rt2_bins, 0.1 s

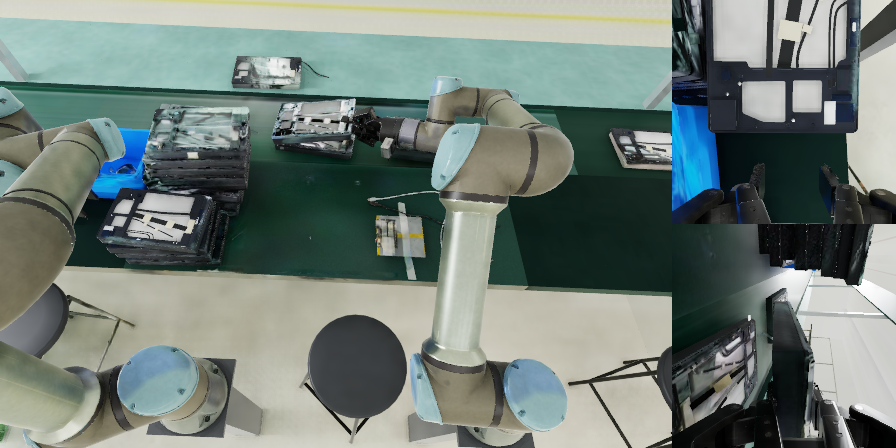R 737 9 117, 35 92 -18, 2 19 98, 29. L 394 634 146, 0 0 -100, -100 8 0, 49. Camera -110 32 927, 52 0 -85, 3 -100 2

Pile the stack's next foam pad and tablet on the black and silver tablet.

0 134 128 124 128 128 128 255 128 128 128 128 128 128 109
